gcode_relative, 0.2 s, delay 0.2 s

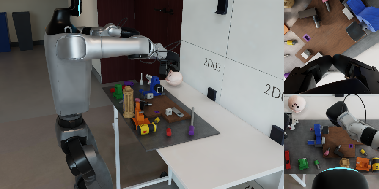R 382 10 134, -4 -9 -99, 66 74 -10, 0, tips -13 84 122, -12 91 121, -50 44 58. L 321 213 199, 16 -5 -99, 95 -25 17, 37, tips 11 60 124, 12 105 131, 46 41 54. Camera -90 -920 514, 34 85 -40, 93 -37 1

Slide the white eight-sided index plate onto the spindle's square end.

T1 G91 G1 X-0.3 Y-1.9 Z-18.1 A-2.4 B-0.5 C2.3 S0.0
T2 G91 G1 X0.0 Y0.0 Z0.0 A0.0 B0.0 C0.0 S42.0
